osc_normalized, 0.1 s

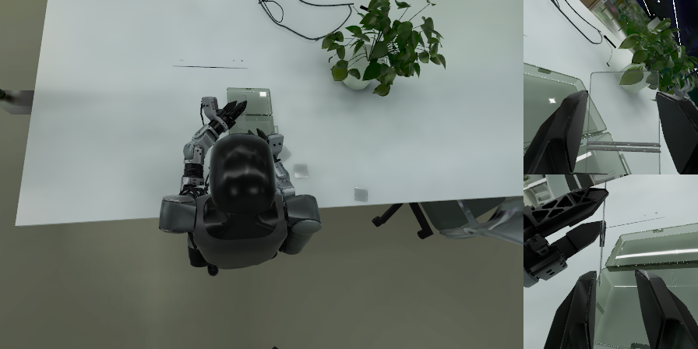R 282 -63 125, 92 37 -15, 31 -89 -35, 26. L 377 -16 138, 76 -65 0, -43 -50 76, 50. Camera -70 53 926, 25 -16 -95, -4 -99 16

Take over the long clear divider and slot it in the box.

[0.002, 0.008, 0.000, -0.005, -0.001, 0.001, 0.36, 0.003, -0.001, 0.002, -0.011, -0.001, 0.004, 0.80]
